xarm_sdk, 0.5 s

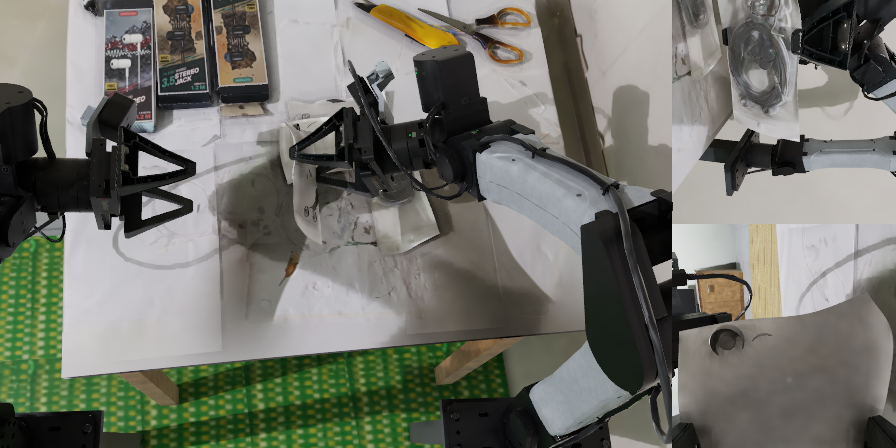R 311 -45 129, 0 93 -38, -3 -38 -93, 68. L 264 100 169, 3 -99 -16, 5 -16 99, 98. Camera 2 -5 849, 31 -9 -95, -3 -100 8
right.set_servo_cartesian([310.7, -44.9, 129.3, -112.2, 1.4, -0.4])
right.set_gripper_position(586)
left.set_servo_cartesian([263.7, 100.0, 169.0, 99.3, 2.7, 2.4])
left.set_gripper_position(850)

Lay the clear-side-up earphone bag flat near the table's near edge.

right.set_servo_cartesian([300.3, -4.2, 179.5, -90.2, 1.2, -0.1])
right.set_gripper_position(544)
left.set_servo_cartesian([263.4, 69.9, 180.5, 90.4, 1.3, -0.1])
